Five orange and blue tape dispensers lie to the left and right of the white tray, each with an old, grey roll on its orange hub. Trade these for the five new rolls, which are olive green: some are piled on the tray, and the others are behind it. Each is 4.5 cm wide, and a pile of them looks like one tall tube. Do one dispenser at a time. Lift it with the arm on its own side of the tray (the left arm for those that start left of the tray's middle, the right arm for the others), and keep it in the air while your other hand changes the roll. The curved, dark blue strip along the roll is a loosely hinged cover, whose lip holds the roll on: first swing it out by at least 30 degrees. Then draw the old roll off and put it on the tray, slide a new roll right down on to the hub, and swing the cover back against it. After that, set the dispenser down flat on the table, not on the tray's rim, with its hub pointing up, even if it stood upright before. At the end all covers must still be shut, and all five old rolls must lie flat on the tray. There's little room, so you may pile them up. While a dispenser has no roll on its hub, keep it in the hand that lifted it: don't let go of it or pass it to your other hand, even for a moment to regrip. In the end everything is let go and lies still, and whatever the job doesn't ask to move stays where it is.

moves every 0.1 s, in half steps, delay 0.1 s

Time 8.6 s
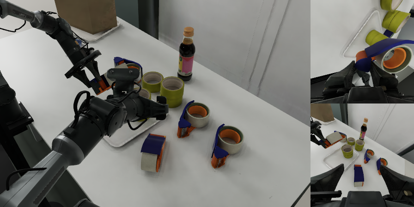C544 R494624382529560575596480479100 L448658441556564448579439509040

R444490648473444497500 L509496492484482500490
R434508644473444497500 L498506506507504504490
R427516641476444497500 L485516514524518506490
R419530634479446497500 L468526533550542512490
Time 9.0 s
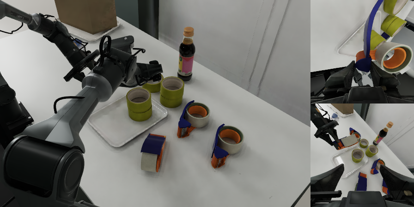C544 R486624407507572569597479513100 L448657440560562448578441521040

R412540627480446498500 L455530551572560515490
R404552618481448497500 L446522570586572520490
R398558610483448498500 L440516583593578521490
R395564595484450500500 L446494591593578521490
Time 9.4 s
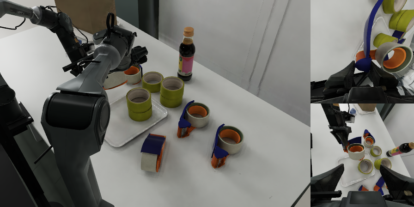C544 R473632428489580559588481543100 L441661449537584460583451473040

R398566583484452500500 L456476595592576520490
R417554558490462499500 L474468578573560514490
R436540540493470499500 L485468559553546509490
R462516519497482500500 L496480531529528504490
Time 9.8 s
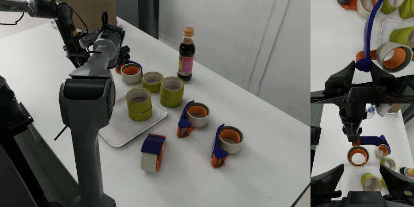C544 R459643440477585548577485563100 L434658461518598489568479430040

R482500511499492502500 L504490514514514502490
R492494503 L505496504506508500490
R493492502 L506498502
R493494502 L507498501
